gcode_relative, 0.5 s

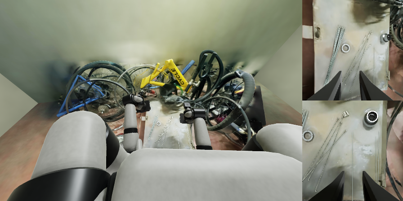R 467 -176 488, 43 0 -90, -2 -100 0, 24. L 520 95 543, 43 -38 -82, 0 -91 42, 23. Base. Camera 66 64 1110, 69 1 -72, 3 -100 0

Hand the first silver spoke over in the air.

T1 G91 G1 X0.1 Y-0.4 Z-35.0 A0.0 B0.0 C0.0 S23.9
T2 G91 G1 X-0.1 Y-0.3 Z-34.6 A0.0 B0.0 C0.0 S23.6
